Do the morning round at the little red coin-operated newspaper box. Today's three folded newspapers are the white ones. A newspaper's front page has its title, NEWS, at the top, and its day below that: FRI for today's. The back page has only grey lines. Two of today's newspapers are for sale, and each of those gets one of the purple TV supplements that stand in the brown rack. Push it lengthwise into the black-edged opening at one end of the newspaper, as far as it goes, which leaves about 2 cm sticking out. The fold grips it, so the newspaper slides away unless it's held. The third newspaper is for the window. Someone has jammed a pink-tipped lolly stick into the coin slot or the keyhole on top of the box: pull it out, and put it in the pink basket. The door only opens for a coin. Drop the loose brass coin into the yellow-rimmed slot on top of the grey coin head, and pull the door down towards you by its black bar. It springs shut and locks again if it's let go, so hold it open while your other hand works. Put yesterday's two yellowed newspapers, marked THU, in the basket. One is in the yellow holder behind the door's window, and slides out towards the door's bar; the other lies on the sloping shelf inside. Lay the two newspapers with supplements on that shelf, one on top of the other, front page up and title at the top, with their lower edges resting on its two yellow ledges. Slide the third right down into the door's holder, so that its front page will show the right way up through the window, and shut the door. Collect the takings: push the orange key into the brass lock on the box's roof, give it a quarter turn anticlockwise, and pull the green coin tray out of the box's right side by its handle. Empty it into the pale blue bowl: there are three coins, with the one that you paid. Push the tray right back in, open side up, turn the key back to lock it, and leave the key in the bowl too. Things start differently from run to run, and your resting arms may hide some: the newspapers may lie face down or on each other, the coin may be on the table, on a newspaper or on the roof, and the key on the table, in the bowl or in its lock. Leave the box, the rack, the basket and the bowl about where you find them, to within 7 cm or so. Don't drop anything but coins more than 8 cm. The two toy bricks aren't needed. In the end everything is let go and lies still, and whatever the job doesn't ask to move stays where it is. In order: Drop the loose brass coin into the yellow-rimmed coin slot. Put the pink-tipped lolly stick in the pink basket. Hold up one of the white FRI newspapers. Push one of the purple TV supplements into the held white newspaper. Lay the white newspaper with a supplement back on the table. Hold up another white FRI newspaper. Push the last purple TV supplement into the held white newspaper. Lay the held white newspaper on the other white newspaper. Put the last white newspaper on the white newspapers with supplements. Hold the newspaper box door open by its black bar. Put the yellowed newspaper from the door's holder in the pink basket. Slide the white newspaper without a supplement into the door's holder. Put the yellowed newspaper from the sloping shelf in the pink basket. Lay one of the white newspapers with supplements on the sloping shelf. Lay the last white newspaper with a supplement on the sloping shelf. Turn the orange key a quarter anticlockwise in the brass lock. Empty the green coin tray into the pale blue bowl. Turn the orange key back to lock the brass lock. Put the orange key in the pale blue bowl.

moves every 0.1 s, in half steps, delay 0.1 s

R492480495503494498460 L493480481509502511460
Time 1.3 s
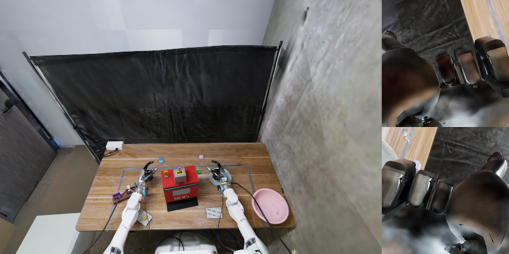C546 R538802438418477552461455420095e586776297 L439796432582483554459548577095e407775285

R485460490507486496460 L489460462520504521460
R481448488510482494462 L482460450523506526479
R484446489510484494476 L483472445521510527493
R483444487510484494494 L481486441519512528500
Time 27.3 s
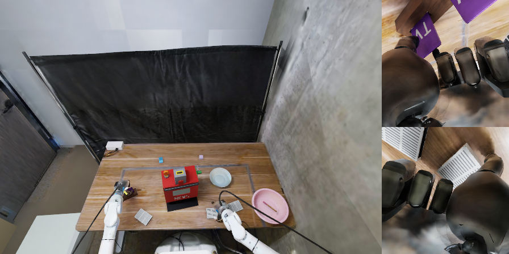C546 R550834365500600495507495400085e614757270 L393817400503598522450482585029e404776264

hold
hold
hold
R500502500500498500460 L500500500500500500472
R500502500500498500460 L500500500500500500472
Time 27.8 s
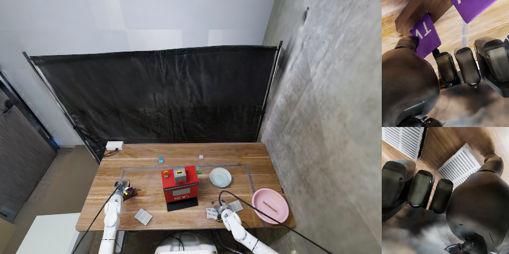C546 R550834365500600496507496400075e614757270 L393817400503598522450482585016e404776264

R503502498499500498460
R502502499499500498460
R502502499500500500460
hold
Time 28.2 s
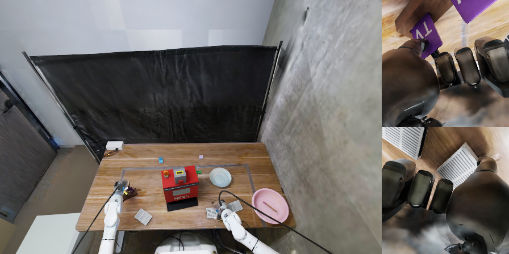C546 R550834365501600496508496400064e614757270 L393817400503598522450482585002e404776264

hold
hold
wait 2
R502474499 L500472500
R502446499 L500444500
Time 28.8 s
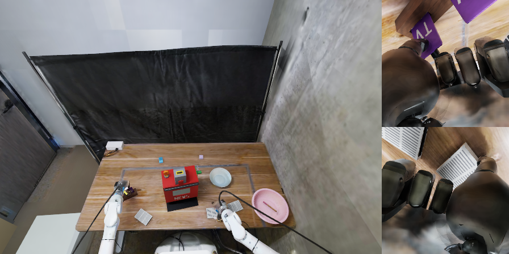C546 R550834365500600495507495400064e615756270 L394817400503598521450483585002e403776264

R497424507 L499424503
R496418512 L498422504
R495446510 L498452504
R496474512 L498478504
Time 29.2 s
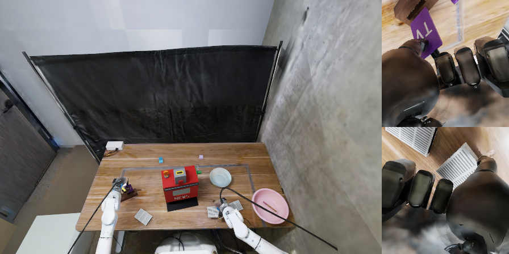C546 R550822364501600495507495400064e617752271 L393803400503597522450482585002e401775265

R497490507
R497492507
R497492507
R497492507
R496492505
R498494504
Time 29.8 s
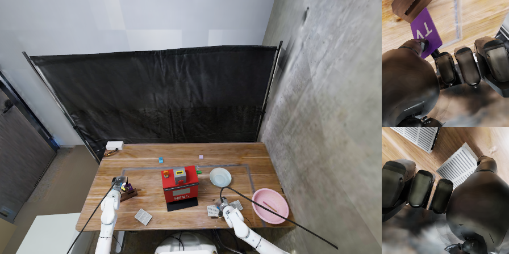C546 R550822365500600495507495400064e618752271 L394803400503597522450482585002e401775266

R499496503
hold
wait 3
R488488496493498509490 L520488483504510491500
R478478490489496516490 L539474465508520481500
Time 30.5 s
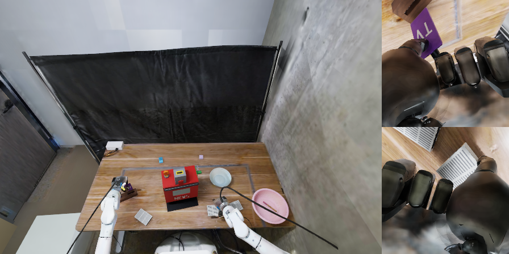C546 R549821364499600494508494400064e618751271 L395802400505597522451483585002e401775265

R478470490489494521490 L539470456509522480500
R478472487487494522490 L535470453509522480500
R485476486486496520490 L536470455509522480500
R484476484485498518490 L534470456509522480500
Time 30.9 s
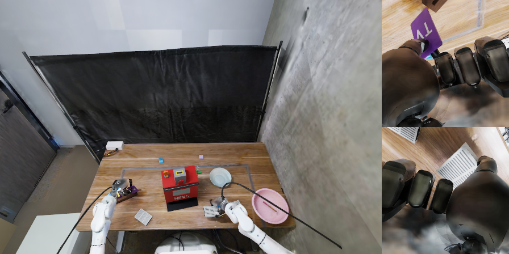C546 R544816361485598484514486402064e619750270 L405796392524593526463484592002e400774257

R481478481485498518490 L537472457509522480500
R480480479485496518490 L537474457509522480500
R481482476484498519490 L538474459508522481500
R481482476481498519490 L538474459508522481500
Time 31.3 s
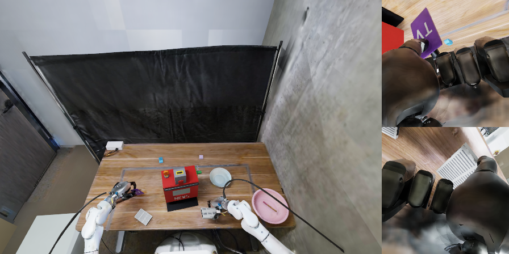C546 R539811357472592473519478404064e618751269 L414788384543586527477482596002e399772251

R478484476481498519490 L541474459508522481500
R477482477482498517490 L541474459506522483500
R473482474481498516490 L542474461507522484500
R471482475479498515490 L544476460507524484500
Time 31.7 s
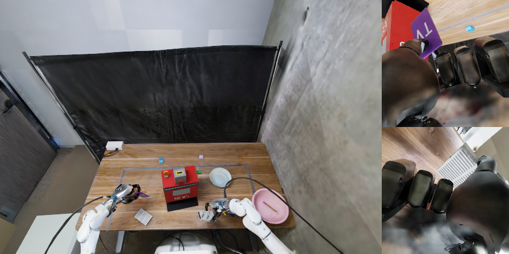C546 R534808351462583460524467409064e617753270 L424781376558578524490478597002e398771249

R467484476479496515490 L545478459509524483500
R465484477480496514490 L548480460507524484500
R462484479479498512490 L550480459507524484500
R460484480478498511490 L551480460508524486500
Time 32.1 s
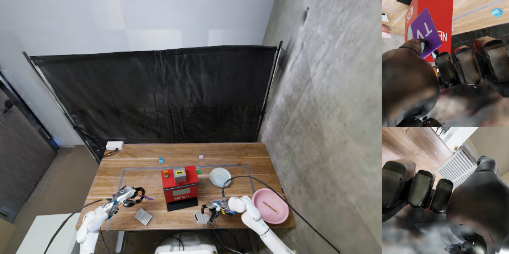C546 R527804346455572448530457415064e616755273 L434775367571568517504472596002e397770249

R457484483480496510490e495502543 L551480460510524485500
R456484485480494510490e495498547 L553480459510524485500
R458486488481494507490 L554482461510524485500
R456484489483494506490 L555482460510524485500
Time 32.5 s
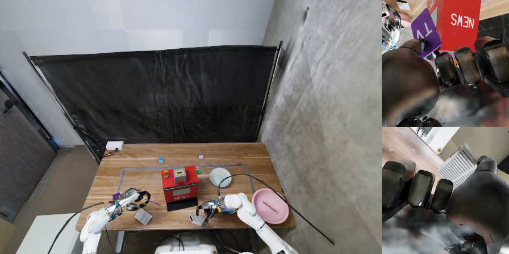C546 R519801342452561437535448422064e614756281 L444770359580559509516464592002e397771251

R454482493484494505490 L557484459510524485500
R452482494484494505490e487500552 L557486459511524487500
R470488497490496503490e499488538 L535494477505514492500
R477492500492496502490 L532496479505512492500
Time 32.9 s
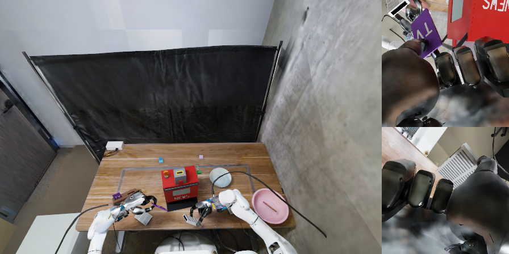C546 R511798341452552430539441429064e611758290 L454766351586551500526456586002e398772253

R473492498490496503490 L534492475507514491500
R469488495490496503490 L536494474507514491500
R482492497494498501490e501486525 L521498485504508495500
R485494498494498501490e504482523 L518506491
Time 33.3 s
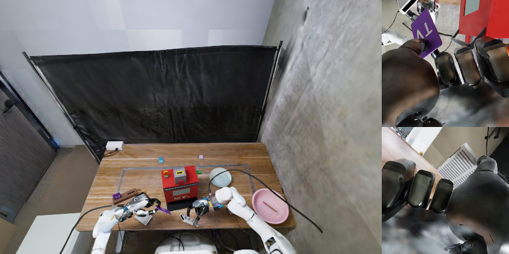C546 R506796341452548426542438433064e609758295 L460765347588547494531452582002e399773255

R490498499 L520510495
R486496497496498500490 L522508494502502499500
R486496497495498503490 L517506494
R486496497 L515506493501502497500
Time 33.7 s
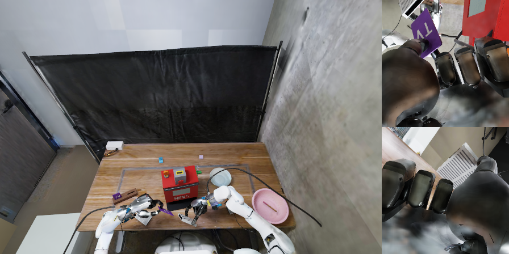C546 R504795341453546424542437435064e609756299 L464767346588547494532451581002e401774255

R489496497496498500490e501486518 L515506493
R488496496e503484521 L516508495502502499500
R493498500497498499490 L514506496
R495500496 L508502498
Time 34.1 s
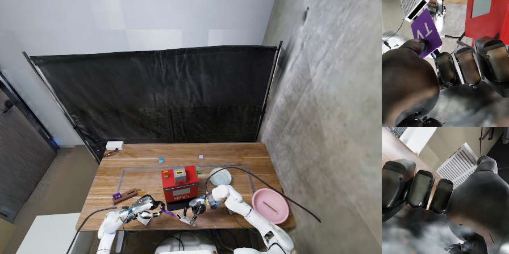C546 R502794341453544423543436437064e608755301 L466768345588546493532451581002e403775255

R498500497 L504500500
R498500497
R498500497
R497500495
R498500497
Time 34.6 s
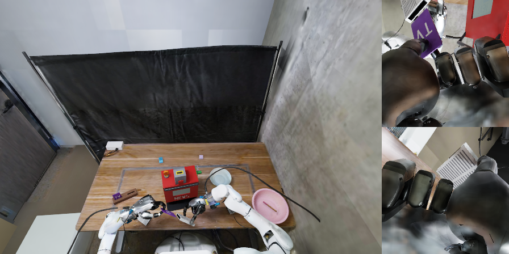C546 R501794341453544423543435437064e608755302 L466768345589546493532450581002e403776255

hold
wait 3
L509508499496502500500
L518514499492502502500
L514512501495500503500
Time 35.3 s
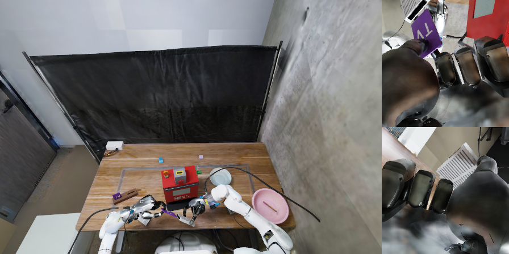C546 R501794340454543423544435438064e608755302 L468769345588546492533451581002e404776255

L512510497
L512512497
L513510495
L513510495
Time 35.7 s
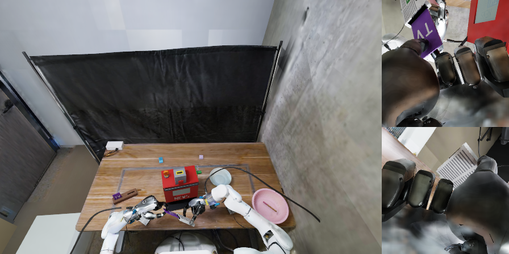C546 R501794340454543423544435438064e608755302 L471771345588547491533453582002e406777254

L511510496
L511510496
L510508497
L505504497
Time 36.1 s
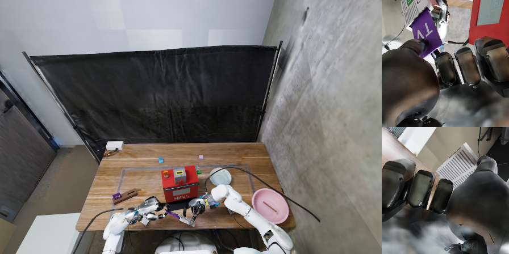C546 R501794341454543423543435438064e608755302 L473773344588547491533453582002e408778254

hold
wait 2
L519516496
L534528494
L527522495
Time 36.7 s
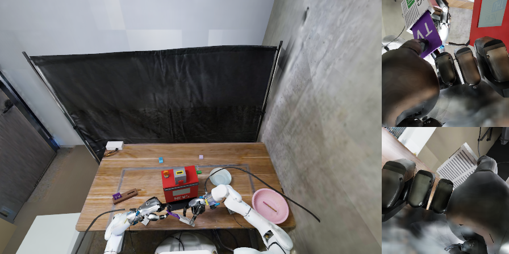C546 R501794341454543423543435438064e608755302 L475775344588547492533452581002e409779254

L521520497
L523522496
L523522496
L517518497
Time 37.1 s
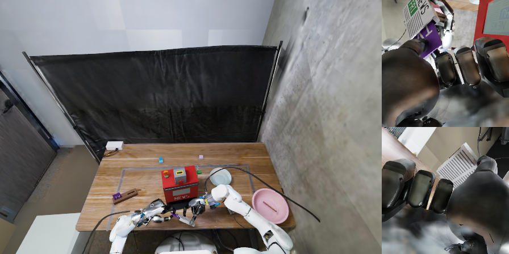C546 R501794341454543423543435438064e608755302 L481779343588547491533452581002e415781253

L515514498
L512514497
L511512498
L511512498e499500498
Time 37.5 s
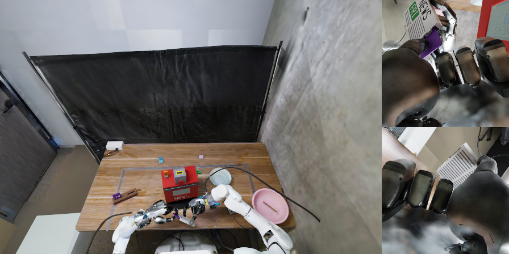C546 R501794341454543423544435438064e608755302 L484781342588547491533452581002e417782253

L512512497e497500499
L510512497
L503508498
L502506499
